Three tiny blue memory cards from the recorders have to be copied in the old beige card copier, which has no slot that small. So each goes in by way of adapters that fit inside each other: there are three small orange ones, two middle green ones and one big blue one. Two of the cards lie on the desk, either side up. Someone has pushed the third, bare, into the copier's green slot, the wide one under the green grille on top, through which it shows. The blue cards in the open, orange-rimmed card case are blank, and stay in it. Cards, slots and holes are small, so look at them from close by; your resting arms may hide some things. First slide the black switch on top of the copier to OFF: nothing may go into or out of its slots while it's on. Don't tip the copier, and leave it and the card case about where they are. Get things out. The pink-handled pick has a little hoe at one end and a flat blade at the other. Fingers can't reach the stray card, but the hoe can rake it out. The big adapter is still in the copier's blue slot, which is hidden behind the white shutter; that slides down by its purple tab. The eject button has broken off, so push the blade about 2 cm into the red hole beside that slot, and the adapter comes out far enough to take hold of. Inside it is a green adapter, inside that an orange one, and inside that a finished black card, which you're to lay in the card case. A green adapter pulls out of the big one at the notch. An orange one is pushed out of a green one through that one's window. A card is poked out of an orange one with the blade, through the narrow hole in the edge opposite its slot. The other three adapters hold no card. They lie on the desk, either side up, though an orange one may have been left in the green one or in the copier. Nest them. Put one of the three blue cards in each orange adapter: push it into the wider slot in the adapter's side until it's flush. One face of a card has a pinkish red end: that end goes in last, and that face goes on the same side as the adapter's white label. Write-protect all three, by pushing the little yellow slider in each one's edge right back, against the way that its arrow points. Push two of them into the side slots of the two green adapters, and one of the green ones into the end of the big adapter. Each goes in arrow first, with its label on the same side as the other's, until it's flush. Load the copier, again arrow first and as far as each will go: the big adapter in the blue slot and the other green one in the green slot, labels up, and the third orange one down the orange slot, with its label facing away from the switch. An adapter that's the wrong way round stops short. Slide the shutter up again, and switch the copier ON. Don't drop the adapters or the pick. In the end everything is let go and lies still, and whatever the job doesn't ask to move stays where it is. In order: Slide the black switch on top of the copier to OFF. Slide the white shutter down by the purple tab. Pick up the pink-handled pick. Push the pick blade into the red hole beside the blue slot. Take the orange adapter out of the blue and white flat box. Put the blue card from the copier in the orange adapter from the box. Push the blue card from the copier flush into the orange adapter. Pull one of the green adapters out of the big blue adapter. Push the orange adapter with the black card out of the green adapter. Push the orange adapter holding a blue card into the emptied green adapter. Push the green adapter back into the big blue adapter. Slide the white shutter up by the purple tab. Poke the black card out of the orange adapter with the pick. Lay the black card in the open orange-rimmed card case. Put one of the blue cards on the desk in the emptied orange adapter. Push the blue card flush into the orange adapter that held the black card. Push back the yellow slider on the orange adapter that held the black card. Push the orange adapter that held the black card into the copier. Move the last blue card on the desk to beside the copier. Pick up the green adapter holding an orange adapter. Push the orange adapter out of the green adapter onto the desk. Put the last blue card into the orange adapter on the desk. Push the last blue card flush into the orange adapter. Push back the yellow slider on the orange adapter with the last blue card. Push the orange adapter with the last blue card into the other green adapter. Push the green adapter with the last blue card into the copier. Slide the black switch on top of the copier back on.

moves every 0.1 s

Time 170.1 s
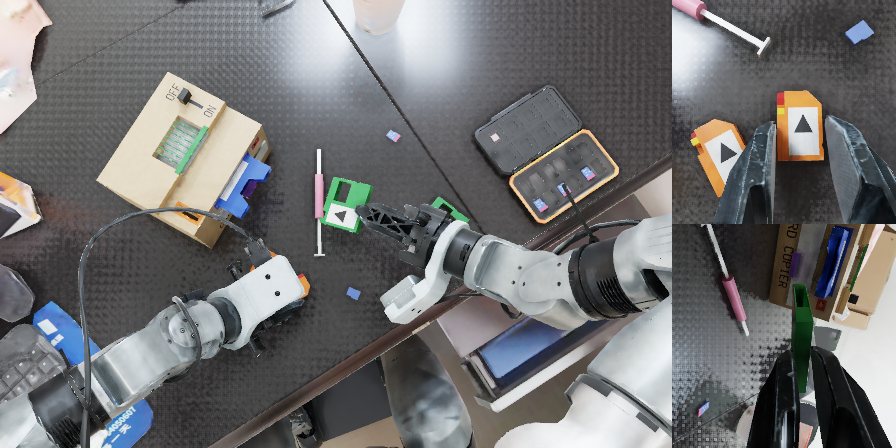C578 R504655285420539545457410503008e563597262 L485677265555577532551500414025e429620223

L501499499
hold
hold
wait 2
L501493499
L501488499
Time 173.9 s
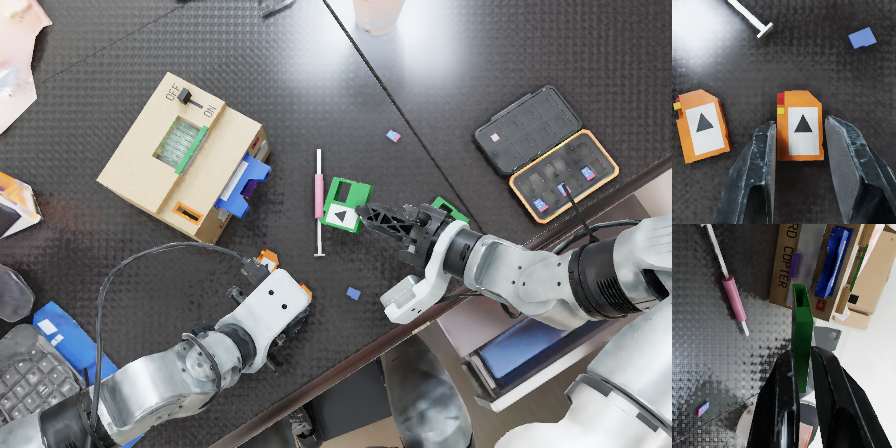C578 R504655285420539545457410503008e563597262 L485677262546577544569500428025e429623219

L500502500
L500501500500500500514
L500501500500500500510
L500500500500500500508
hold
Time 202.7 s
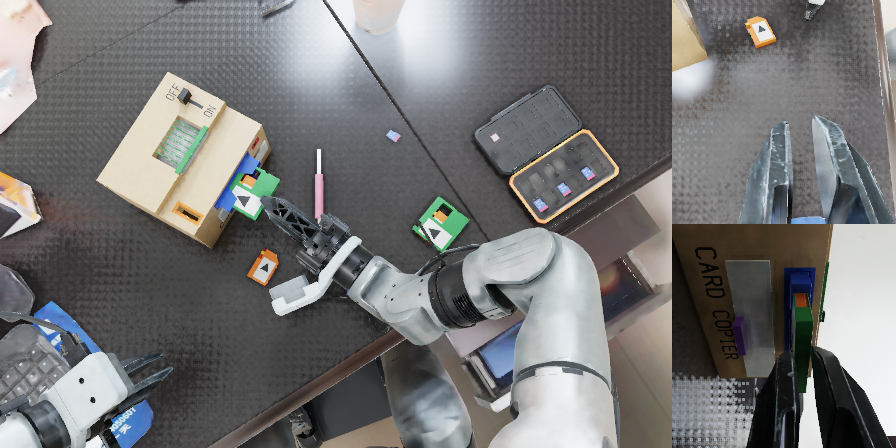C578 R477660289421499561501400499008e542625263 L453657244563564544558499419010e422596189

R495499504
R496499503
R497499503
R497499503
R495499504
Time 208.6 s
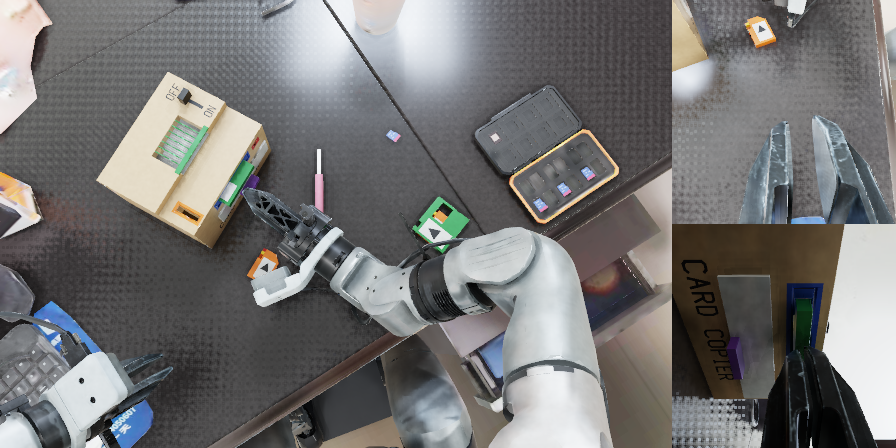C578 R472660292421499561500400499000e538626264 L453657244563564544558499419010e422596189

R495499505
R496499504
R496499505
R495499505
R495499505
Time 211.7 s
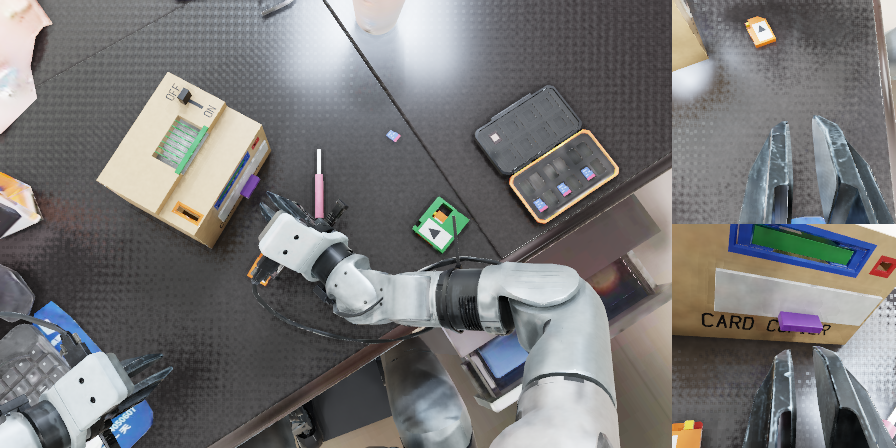C578 R476671292433532567563475574010e546632256 L453657244563564544558499419010e422596189

R500506505474508517500
R500504504481507512500
R500502502490504507500
R501501501495502504500
hold
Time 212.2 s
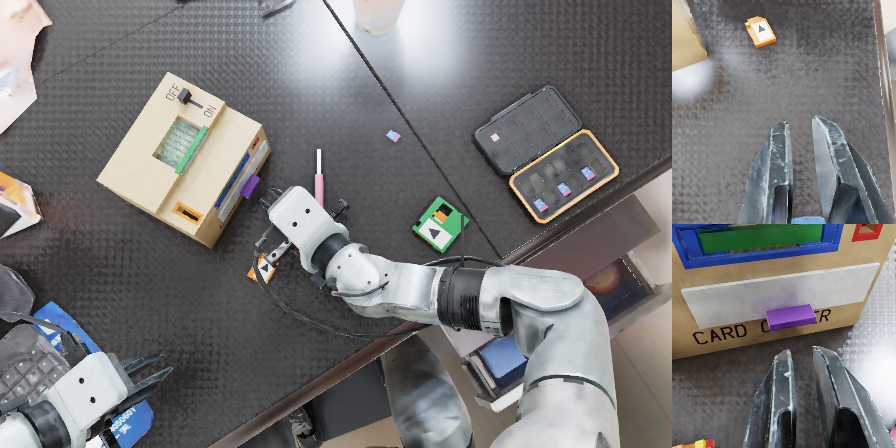C578 R476673294433537565569498572010e547633255 L453657244563564544558499419010e422596189

hold
hold
hold
hold
R495501503
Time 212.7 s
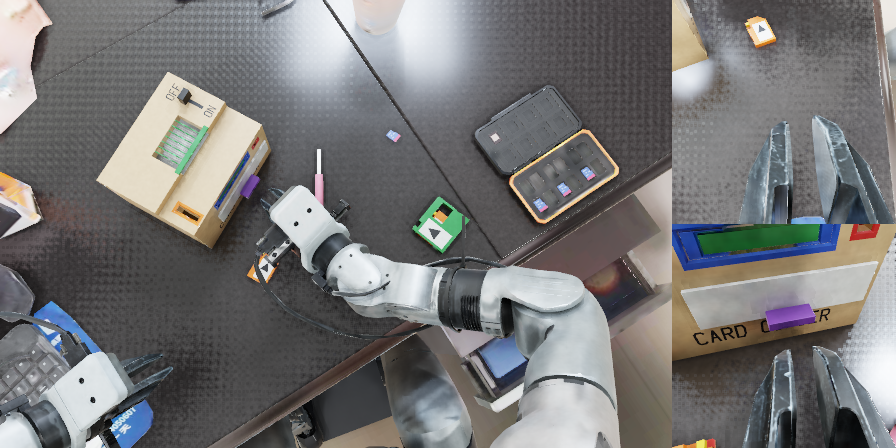C578 R476673294433537565569500572010e546633255 L453657244563564544558499419010e422596189

R489503505499502501500
R487500506
R489496507
R495491505
R496486502
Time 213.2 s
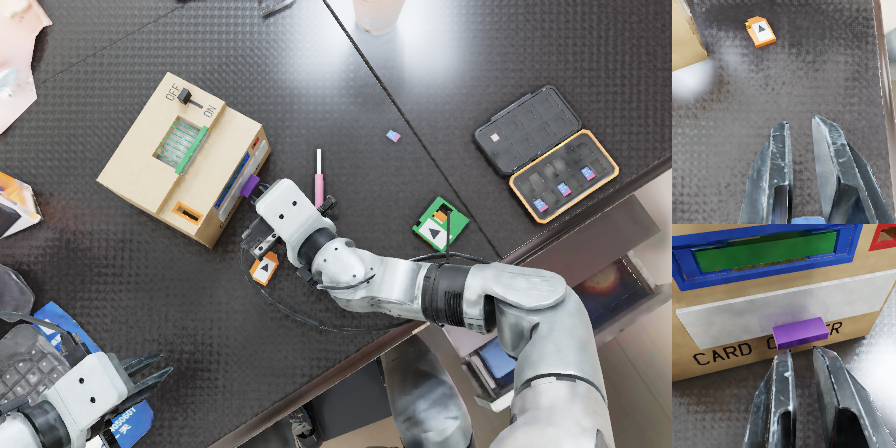C578 R473673295434538565570501571010e543633256 L453657244563564544558499419010e422596189

R497481501
R497480500
R497479500
R496479500
R496481500
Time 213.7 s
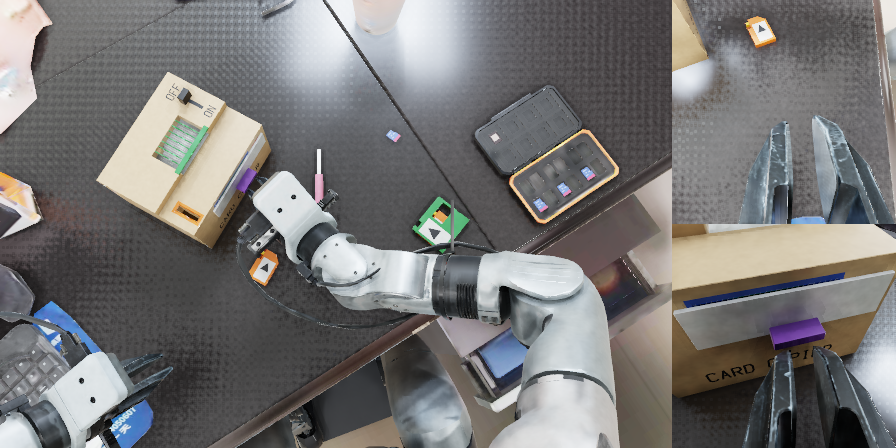C578 R473666296435538565571500571010e546630258 L453657244563564544558499419010e422596189

R496482500
R496487500
R496489500
R497495500
R499498499
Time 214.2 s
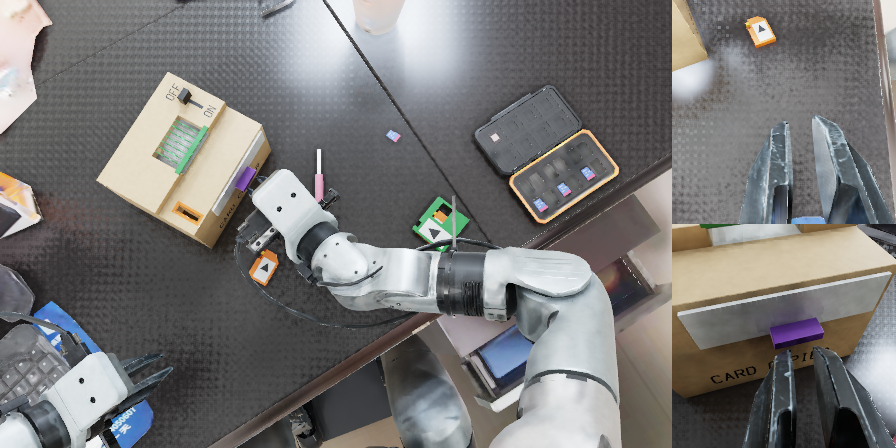C578 R473665295435539565571501570010e547629259 L453657244563564544558499419010e422596189

R507497495499500500500
R515496491496499495500
R516496488495499494500
R511497488494499495500
R504497492497499498500
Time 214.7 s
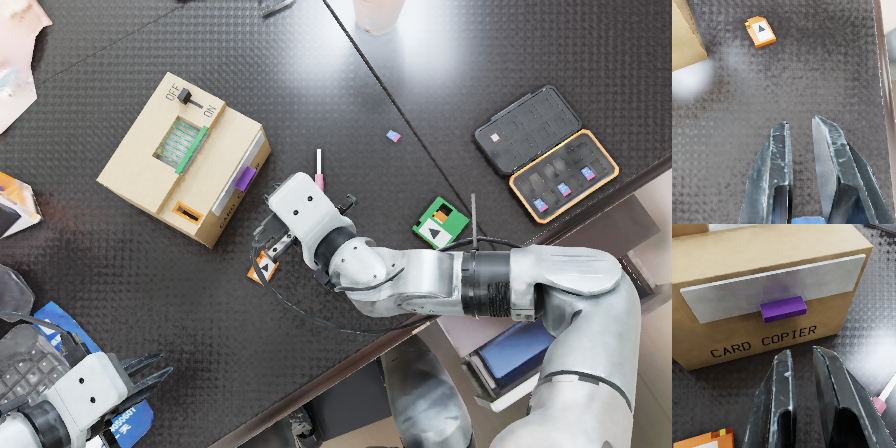C578 R479664292437545563571501571010e551626259 L453657244563564544558499419010e422596189

R501499496
R499498499
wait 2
R499498500
R499498500
hold
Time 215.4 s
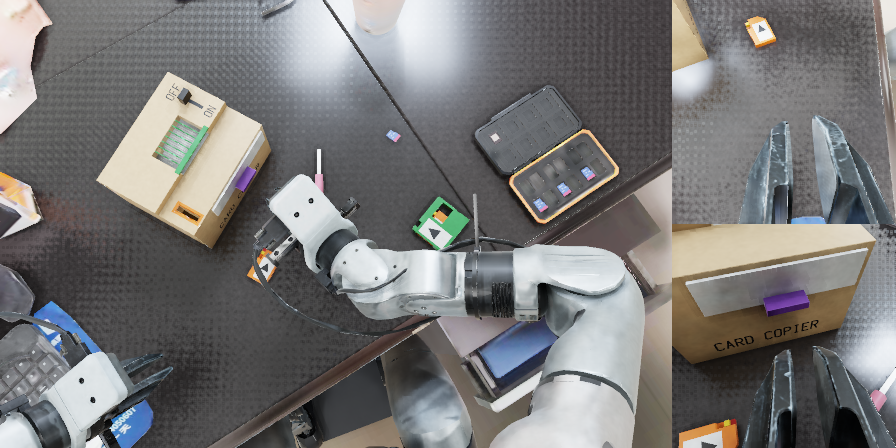C578 R479664292437546562570501571010e552625259 L453657244563564544558499419010e422596189

R499498501
R499498501
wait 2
R500493500
R500487500
R498490489499496498540
R496497478497492497540
R493513463495486494532
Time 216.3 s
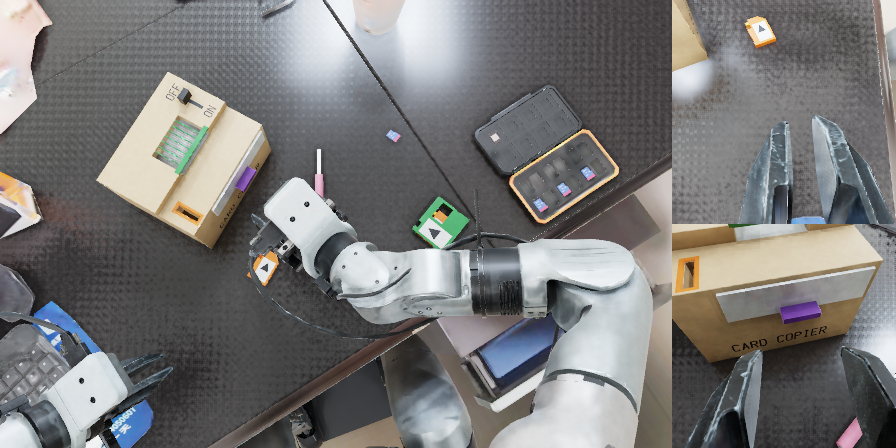C578 R478660288434548558567501575047e553624260 L453657244563564544558499419010e422596189

R492527454494482492512
R492532456495483492500
R494531461497485494500
R498527477498491496500
R500523489500495497500
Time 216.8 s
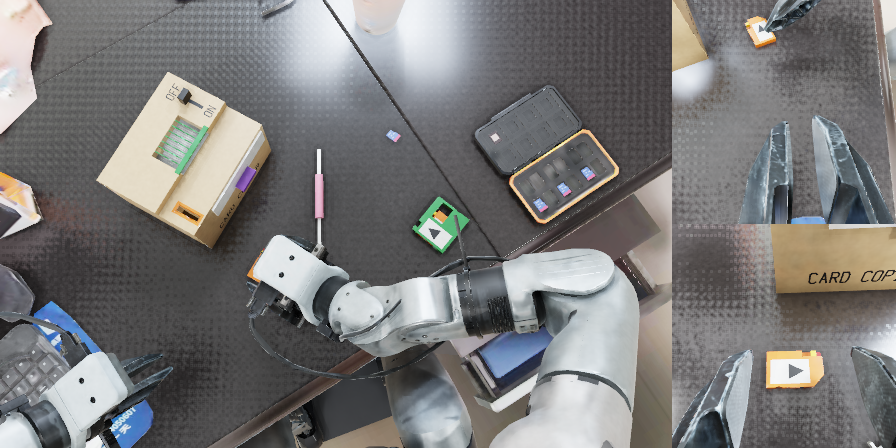C578 R476671273429557542551501586054e551627259 L453657244563564544558499419010e422596189

R501513497
R501507498
R501503498
R501503498
R501503498
R501503498
R501502497
R501502497
R501502497
R501502497
R501502497
R501502497
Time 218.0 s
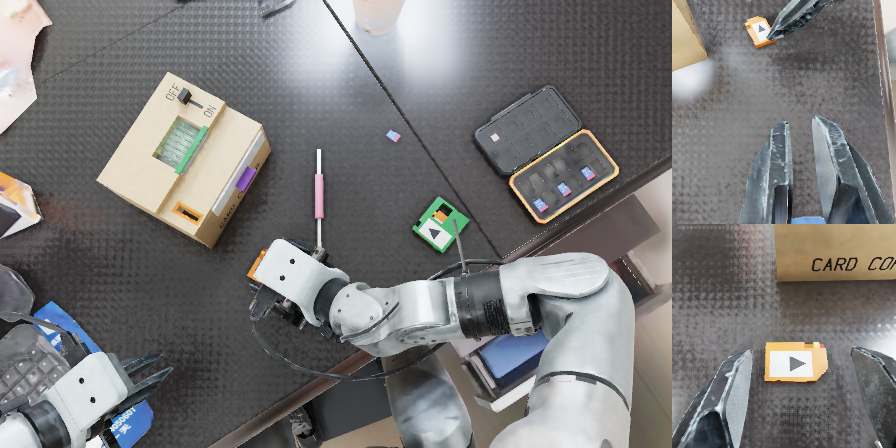C578 R476674273429558541550500586054e551628258 L453657244563564544558499419010e422596189

R500501498
hold
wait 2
R499505499
R499509500
R500512501
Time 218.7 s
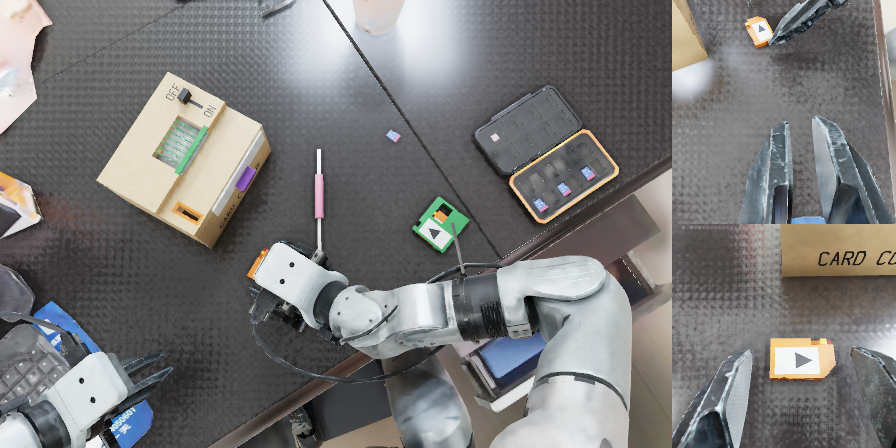C578 R475676272429558541550500587054e550629258 L453657244563564544558499419010e422596189

R501512501
R500508501
R500504501
hold
hold
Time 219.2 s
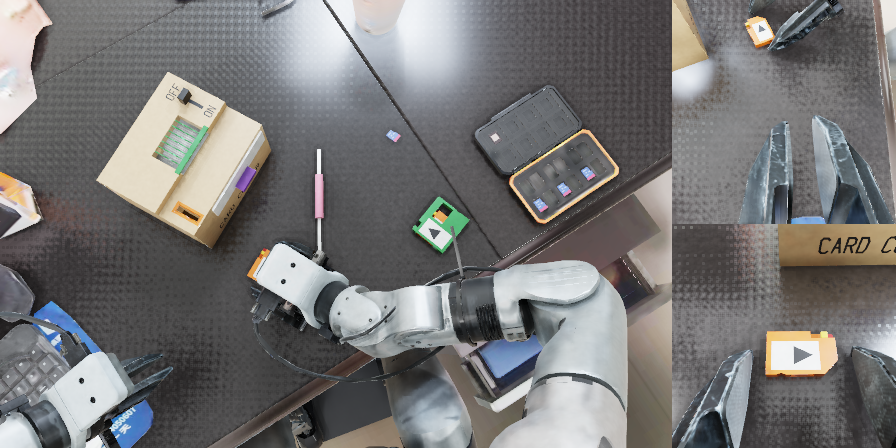C578 R476678272429558541550500587054e550630257 L453657244563564544558499419010e422596189

R500501500500500500460
R500501500500500500460
R501501500499500499460
R501501500499500499461
R501501500499500499461
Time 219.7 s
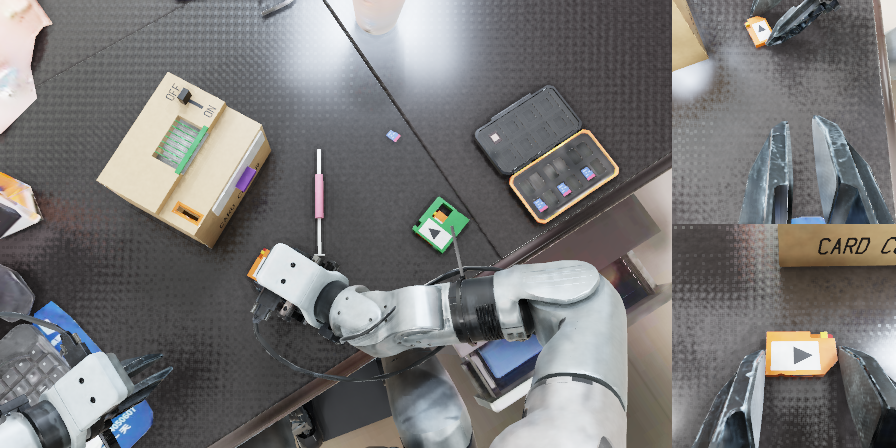C578 R475678272429557541550500587039e550630257 L453657244563564544558499419010e422596189

R500501500500500500461
R500498500
R500495500
R501495499
R500497500
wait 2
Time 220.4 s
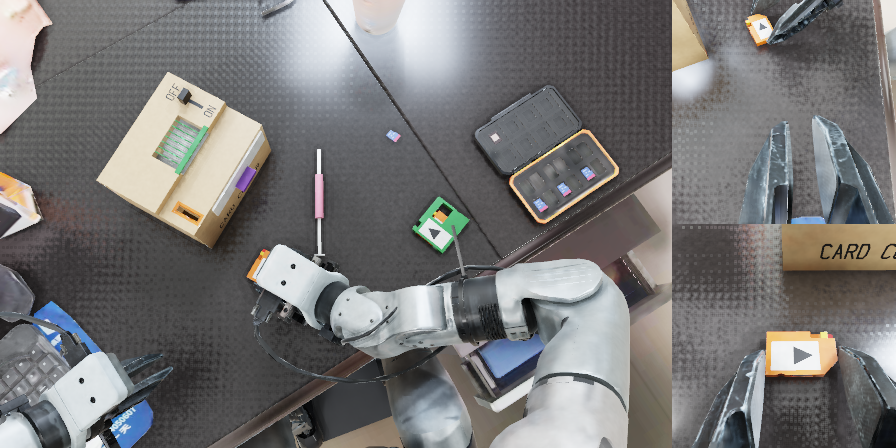C578 R475677272428557540549500587039e550629257 L453657244563564544558499419010e422596189

hold
R500493501 L500492500
R500486501 L500485501
R509477500499502499490 L510485514500494500515
R518473499498504499490 L521490528501487499515
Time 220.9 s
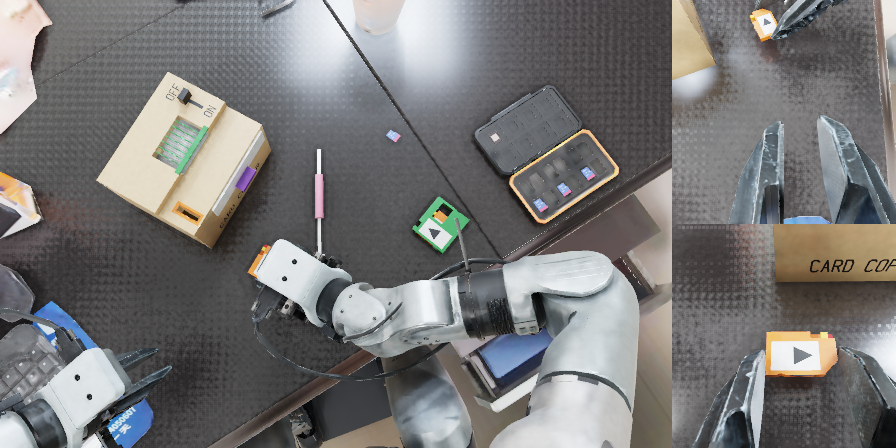C578 R478672273430558542551499586039e553626258 L454654247561565546561499421020e423596190

R538480497497507498490 L533502543502479498509
R551489495496510498490 L538511550502474498500
R561494496496512498490 L540517554501471499500
R560493496497511500490 L537518553500470501500
R551493496499509500490 L536518553500470501500
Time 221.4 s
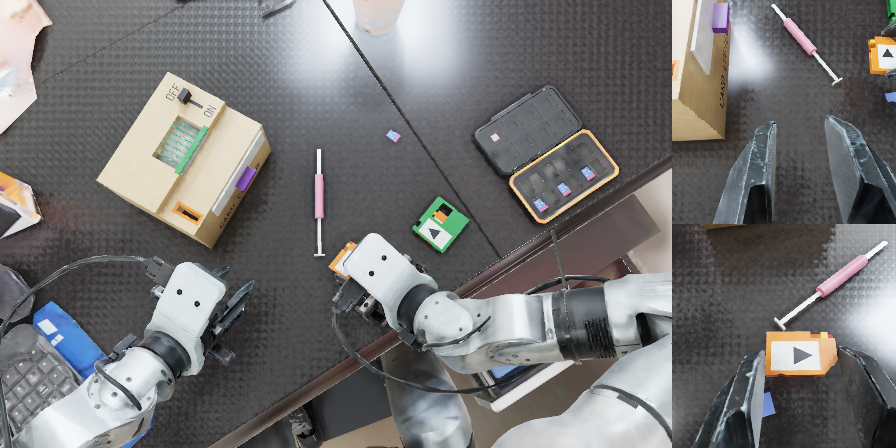C578 R504669273442565550565499576039e569614252 L474659269542560568586498449024e424615207

R542494496499507501490 L532518555501470502500
R529495496499505501490 L530518556502469502500
R523497497499504500490 L530518557502469502500
R510499497 L526517551502472502500
R505500497 L520514547503475502500
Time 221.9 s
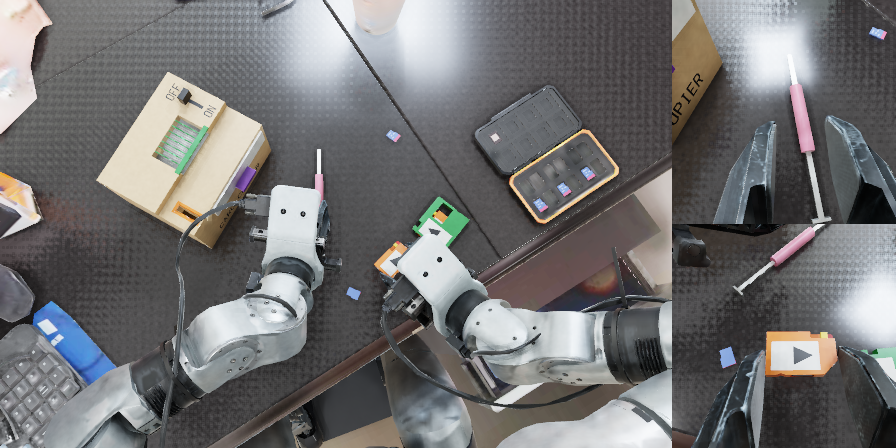C578 R514667273446565554571500571039e574606248 L491668292511561579599497489024e446634229

R502501497 L507513531503484503500
R502502497 L500513518503492503500
R502502497 L497506509503498502500
R502502497 L504499504503501501500
R502502497 L505494503503502500500
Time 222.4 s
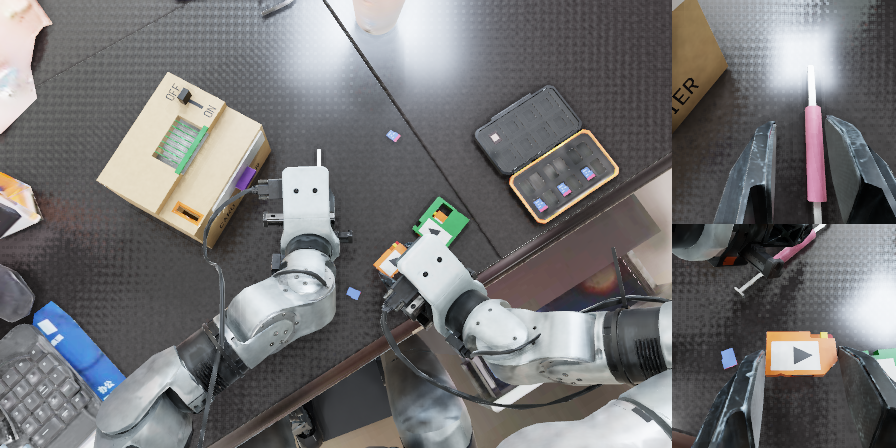C578 R514667273446564554570500571039e574606248 L490674298499561580600501501024e455636232

R502502497 L506493502503502500500
R502502497 L506494502503502500500
R503502497 L506493502503502500500
R502502498 L506493503503502500500
R502501498 L507493503503502500500
R501501499 L506493503503502500500
L506493503503502500500
L506493502503502500500
L506493502503502500500
L506493502503502500500
L506493503503502500500
L506493503503502500500
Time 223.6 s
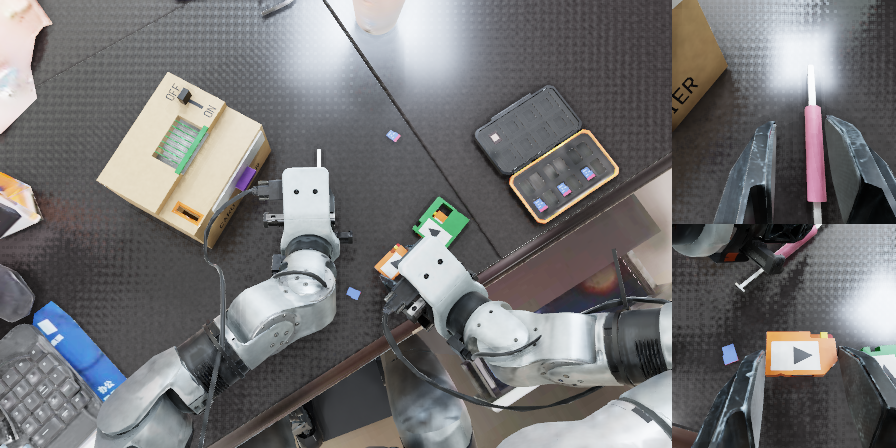C578 R515667272446565553570501571039e574606247 L490674297498560580600501502024e455636232

L506493502503502500500
L506493502502502500500
L506493502502502500500
L507493502502502500500
L507493503503502500500
L507493503503502500500
L506493503503502500500
L506492503503502500500
L506492503503502500500
L506493503502502500500
L508497503
L509501503503501500500
L508503503
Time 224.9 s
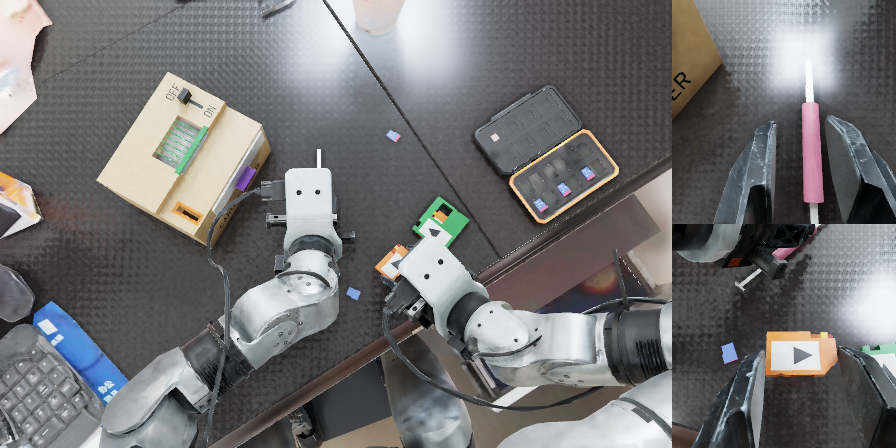C578 R515667272446565553570500571039e574606247 L490676297498560580600500502024e456637232

L506504503503501500500
L506503503503502500500
L507502503503502500500
L506501501502502501500
L506500500
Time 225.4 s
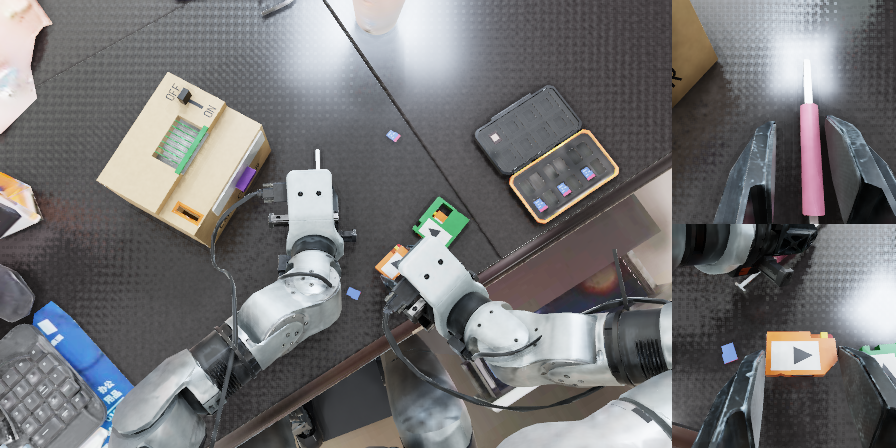C578 R515667272446565553570500571039e574606247 L490678299497558581600500503024e458638231

L506500499
L505501498
L505500498500503501500
L505500498500503501500
L505500498500503501500
L505500498
L505500498
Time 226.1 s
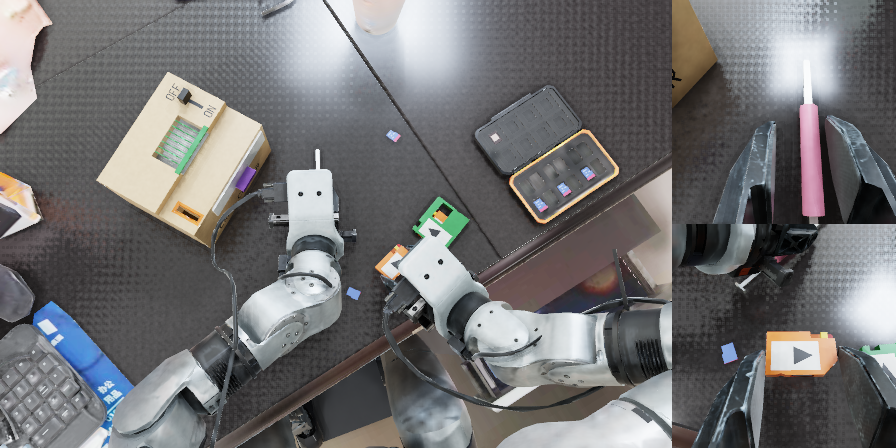C578 R515667272446565553570500571039e574606247 L490678299498558581600500503025e458638231

L505500499
L505500499
L504500499500501500475
L504500499500501500475
L504500499500501499487
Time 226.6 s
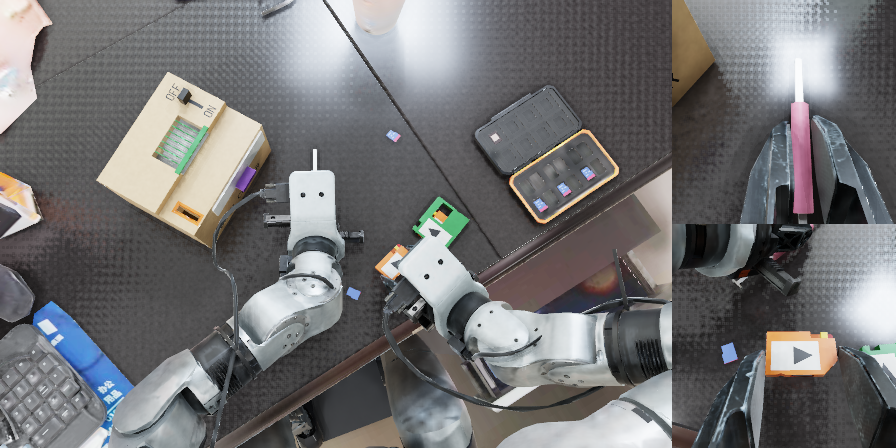C578 R515667272446565553570500571039e574606247 L491678299498558582600501502009e458638231

L504500499500501499491
L504500499500501499491
L503500499500501499491
L503497499
L503494500
L502494500
L501495501
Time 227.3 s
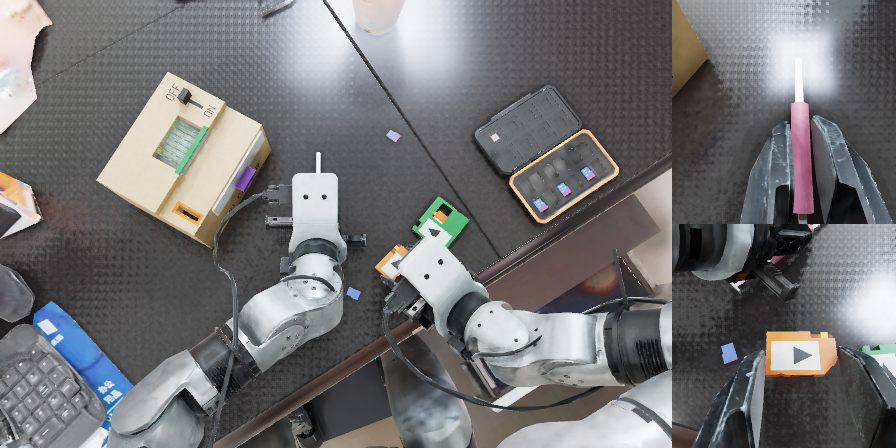C578 R515667272446565553570500571039e574606247 L492678298500559581600501500009e457638231

L500495503
L500495503
L500495503
L500495503
L500495503
L500495503
L500495503
L500495504
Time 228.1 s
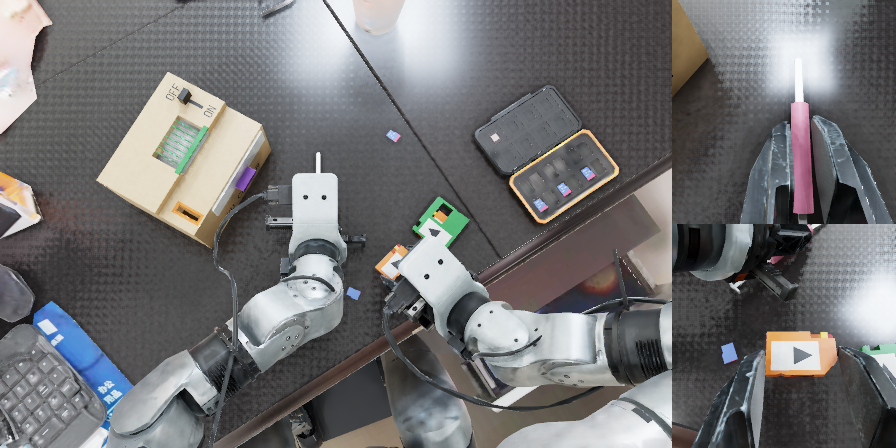C578 R515667272446565553570500571039e574606247 L492677297499559581600501500009e457638231

L501495503
L501497503
L501497502
L501498502
L500498502
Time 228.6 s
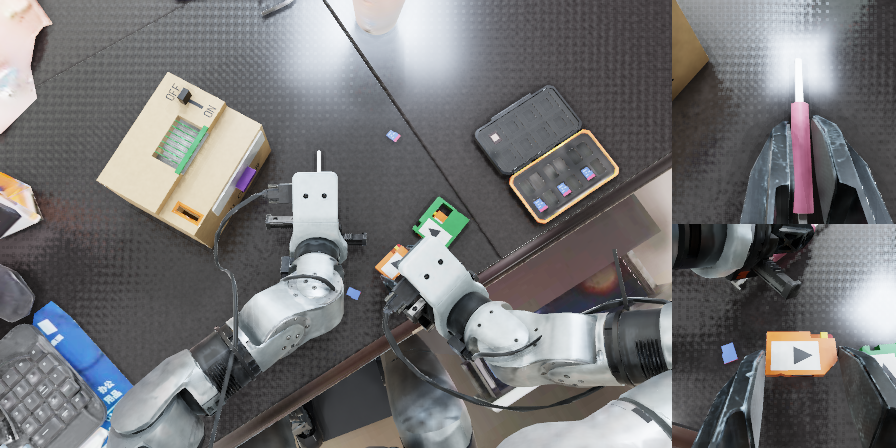C578 R515667272446565553570500571039e574606247 L492677298499558581600500500009e457638231

L500498502
L500498502
L500498502
L500498502
L499499501
L499499501
hold
R500495499500498500490 L499493500
R499489499500496501490 L500487500
R496492498500486502490 L501485492499510501491
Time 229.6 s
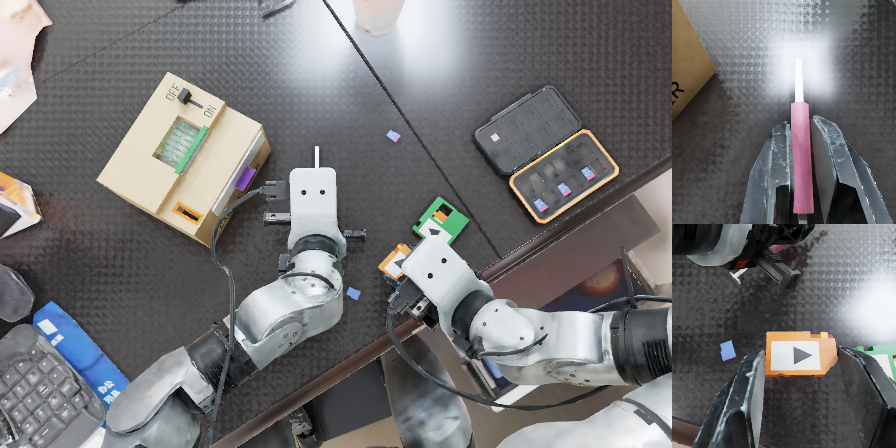C578 R515666272444565551567500574039e574604248 L492674298500558582600500500009e455636231

R492498497500478503490 L501488484499520500491
R492506499501468503490 L502494474499532500491
R492511498502461503490 L508498467499540499491
R493514498502458504490 L510500463499544500491
R494515497501457504490 L508500463500545500491
